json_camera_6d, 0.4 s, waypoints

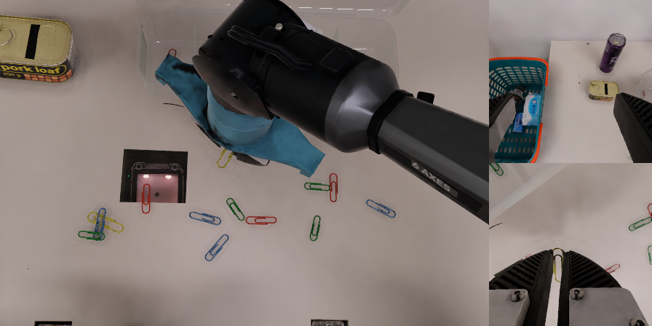R -10 -21 682, -8 20 98, 84 53 -5, 8. L -328 -77 387, -5 -55 83, 100 -1 5, 94. Camera 699, 7 -34 -94
{"right": {"position": [-0.010, -0.021, 0.682], "rotation": [0.531, -0.821, 0.210, 0.844, 0.535, -0.045], "gripper": 0.008}, "left": {"position": [-0.328, -0.077, 0.387], "rotation": [0.022, -0.834, -0.551, 0.999, -0.009, 0.054], "gripper": 0.094}}

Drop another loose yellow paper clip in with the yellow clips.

{"right": {"position": [0.137, -0.087, 0.673], "rotation": [0.203, -0.978, 0.039, 0.977, 0.205, 0.050], "gripper": 0.004}, "left": {"position": [-0.328, -0.077, 0.387], "rotation": [0.021, -0.833, -0.552, 0.999, -0.009, 0.052], "gripper": 0.094}}
